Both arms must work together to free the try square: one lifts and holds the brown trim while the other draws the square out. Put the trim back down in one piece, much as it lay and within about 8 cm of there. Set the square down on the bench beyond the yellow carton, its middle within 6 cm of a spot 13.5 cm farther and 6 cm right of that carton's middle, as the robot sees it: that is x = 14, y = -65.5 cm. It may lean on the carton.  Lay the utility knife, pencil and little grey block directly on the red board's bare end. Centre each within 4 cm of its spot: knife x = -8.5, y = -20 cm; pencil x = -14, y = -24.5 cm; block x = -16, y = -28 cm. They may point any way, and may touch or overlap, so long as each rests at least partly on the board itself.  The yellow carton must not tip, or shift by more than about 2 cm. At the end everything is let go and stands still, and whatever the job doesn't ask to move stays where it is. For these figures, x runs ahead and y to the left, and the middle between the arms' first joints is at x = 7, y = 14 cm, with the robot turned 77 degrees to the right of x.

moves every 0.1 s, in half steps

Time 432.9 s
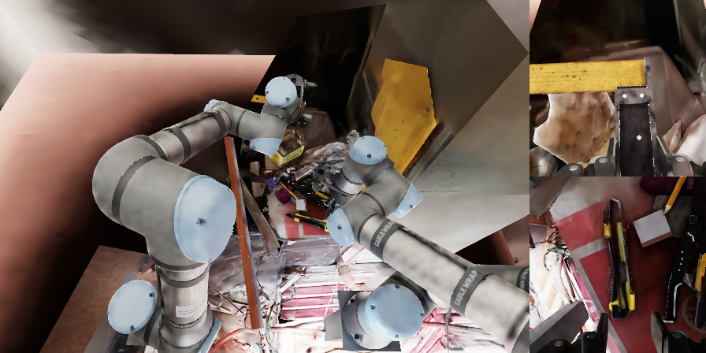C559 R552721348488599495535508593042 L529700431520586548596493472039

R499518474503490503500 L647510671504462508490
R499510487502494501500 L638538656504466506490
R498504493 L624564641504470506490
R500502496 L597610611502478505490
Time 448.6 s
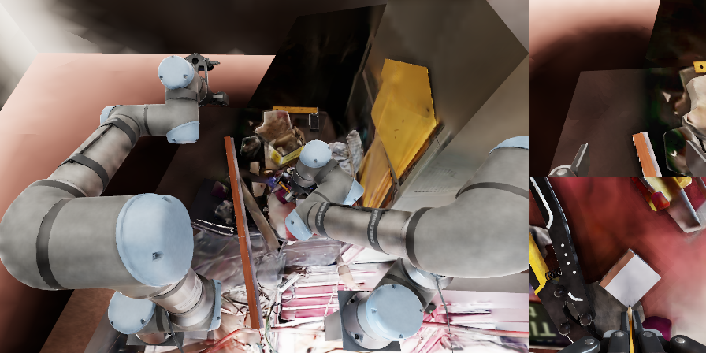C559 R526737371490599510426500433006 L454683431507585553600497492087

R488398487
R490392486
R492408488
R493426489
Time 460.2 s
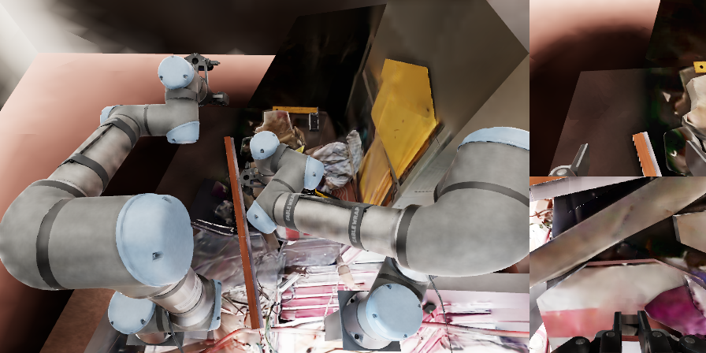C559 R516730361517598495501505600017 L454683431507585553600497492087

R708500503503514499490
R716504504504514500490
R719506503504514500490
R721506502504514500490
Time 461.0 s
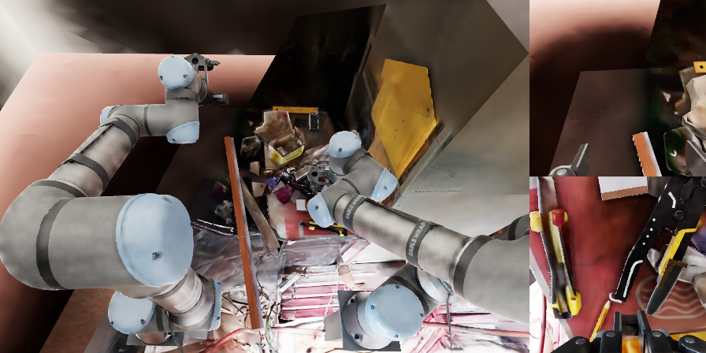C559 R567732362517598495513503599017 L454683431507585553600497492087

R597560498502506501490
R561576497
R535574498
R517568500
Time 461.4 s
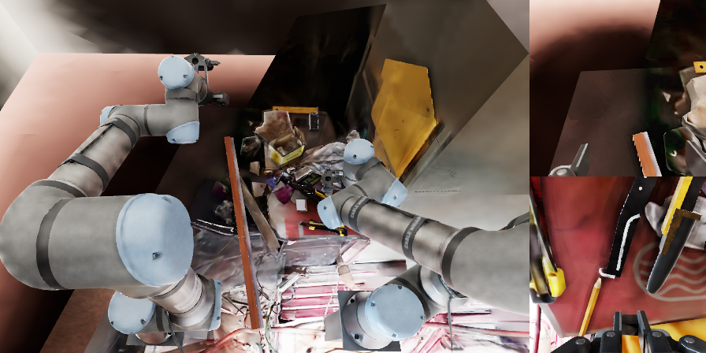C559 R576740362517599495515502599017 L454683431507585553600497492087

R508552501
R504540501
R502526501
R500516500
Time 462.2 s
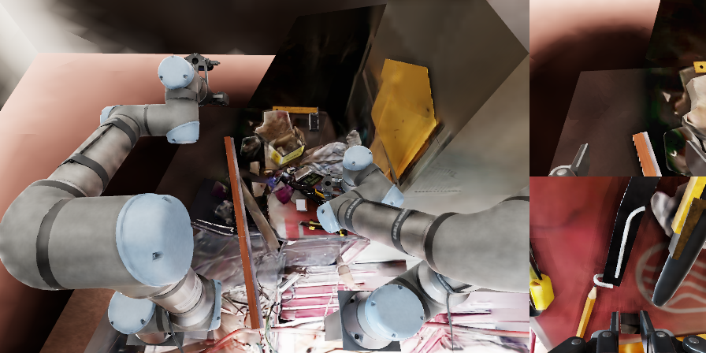C559 R577746362517599495515502599025 L454683431507585553600497492087

hold
hold
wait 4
R498488499
R496474500
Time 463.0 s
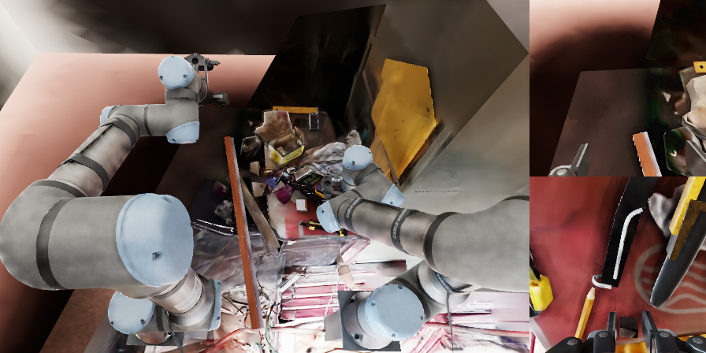C559 R577746362517599495515502599027 L454683431507585553600497492087

R485440499500500500507
R475408499501502498507
R453382493503508499536
R437366487503512499535
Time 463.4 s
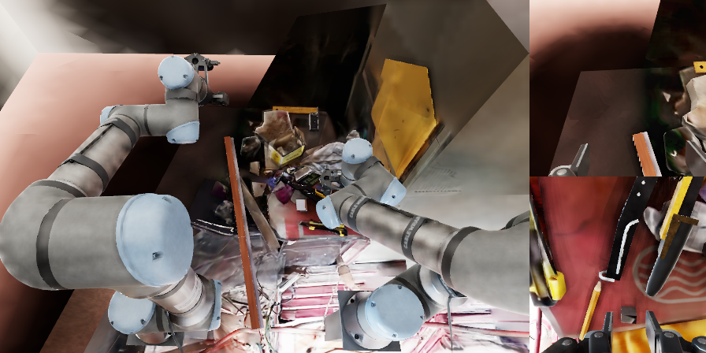C559 R574737362517598495517502599033 L454683431507585553600497492087

R430372482503516499540
R429382480503516499540
R442408483503514499540
R454430485502510501526
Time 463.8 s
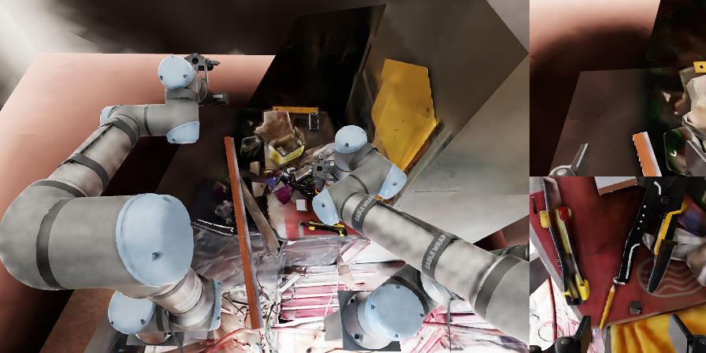C559 R566723360517598495523501597072 L454683431507585553600497492087

R469456491502508501517
R481474493502504501514
R491486496
R494494498
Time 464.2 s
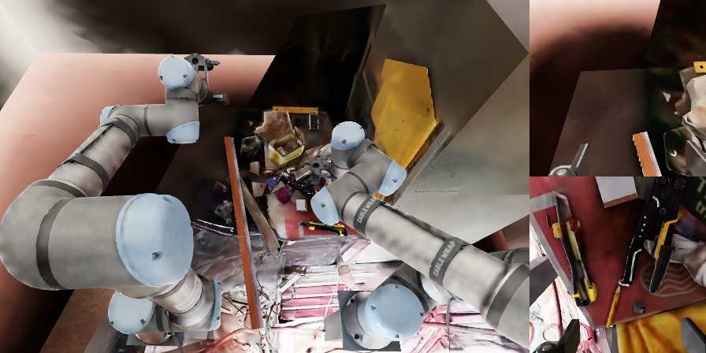C559 R563719359517598496525500597088 L454683431507585553600497492087

R496496499
hold
hold
hold
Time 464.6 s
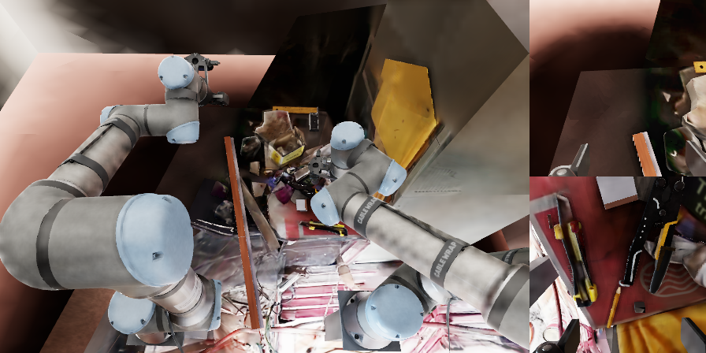C559 R563718359517598496525500597088 L454683431507585553600497492087

hold
hold
hold
hold
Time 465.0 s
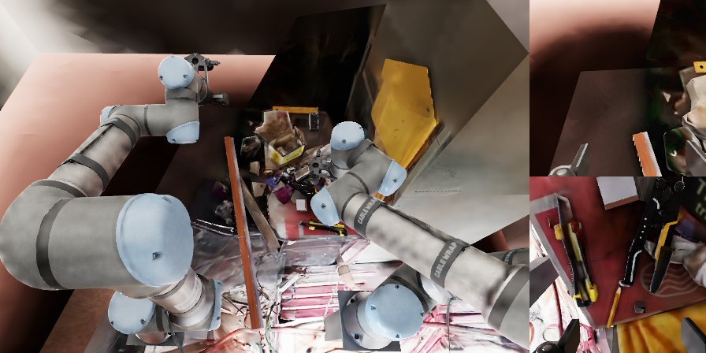C559 R563718359517598496525500597088 L454683431507585553600497492087

hold
hold
hold
hold
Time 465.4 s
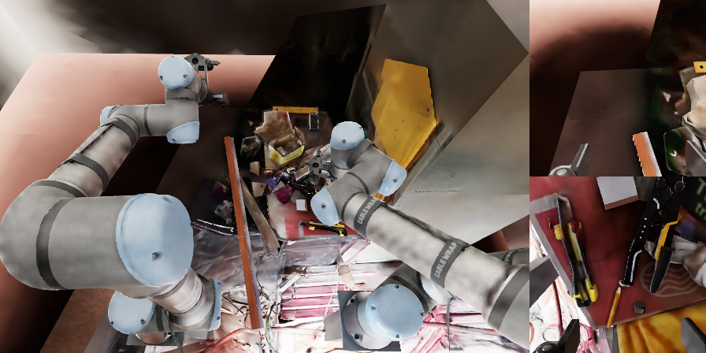C559 R563718359517598496525500597088 L454683431507585553600497492087

hold
hold
hold
hold
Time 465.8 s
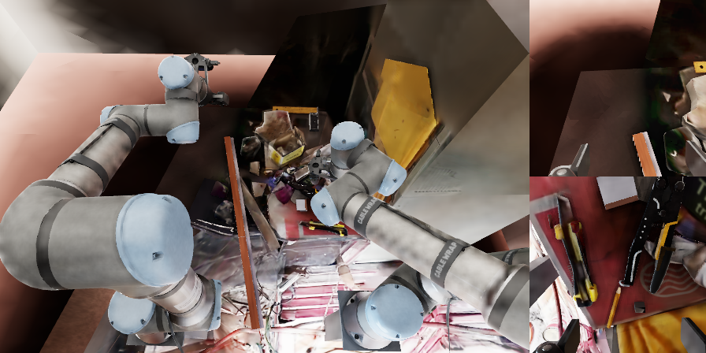C559 R563718359517598496525500597088 L454683431507585553600497492087

done
